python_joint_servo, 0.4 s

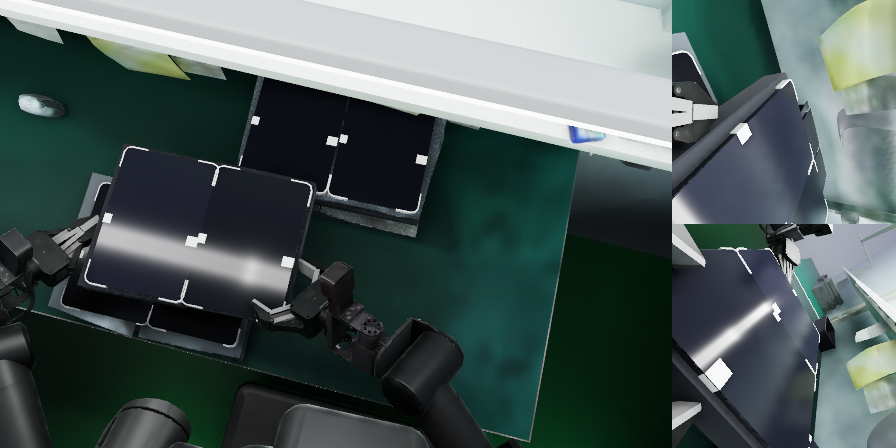R joints -5 -14 45 -122 -37 45 0, 300 179 176, 33 88 -33, 80 -45 -39, 107. L joints 28 25 47 -100 17 8 -65, 319 507 161, 82 -42 -38, -48 -88 -6, 0. Camera 137 24 1300, 24 6 -97, 25 -97 0
right.servo_j([-0.089, -0.252, 0.783, -2.137, -0.641, 0.784, 0.008])
right.gripper.move(0.107)
left.servo_j([0.495, 0.442, 0.822, -1.743, 0.305, 0.135, -1.136])
left.gripper.move(0.000)

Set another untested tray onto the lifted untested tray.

right.servo_j([-0.077, -0.160, 0.995, -1.948, -0.550, 0.577, -0.042])
left.servo_j([0.449, 0.481, 0.847, -1.405, 0.321, -0.080, -1.261])
